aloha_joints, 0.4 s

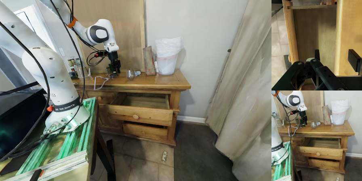R joints 22 -25 15 -160 7 138 67, 307 213 118, 6 1 -100, 57 82 4, 53. Camera 247 -493 299, 24 86 -46, 94 -32 -10
[0.383, -0.442, 0.254, -2.790, 0.115, 2.416, 1.162, 0.60]

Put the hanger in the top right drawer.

[0.437, -0.428, 0.362, -2.753, 0.216, 2.341, 1.423, 0.61]
